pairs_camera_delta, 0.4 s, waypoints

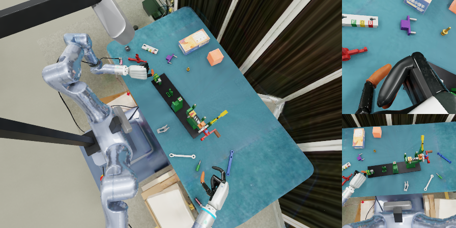R 157 239 714, -41 -89 21, 91 -40 10, 38, tips -38 91 118, -59 124 141, -43 77 79, -57 76 66, -73 78 56. L -135 -281 1064, 47 -27 84, 83 45 -32, 28, tips 13 94 120, 35 124 141, 30 83 80, 44 81 69, 59 84 56. Camera 1051, 0 -24 -97

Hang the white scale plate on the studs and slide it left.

R: position x=+0 y=+0 z=+0 rotation rx=+0.0 ry=+0.1 rz=+0.0 grip=+4 thumb thumb_x=+0 thumb_y=+0 thumb_z=+0 index index_x=+0 index_y=+0 index_z=+0 | L: position x=-7 y=-47 z=-1 rotation rx=-18.1 ry=-1.0 rz=-18.1 grip=+20 thumb thumb_x=+2 thumb_y=-4 thumb_z=+5 index index_x=+0 index_y=+7 index_z=+1
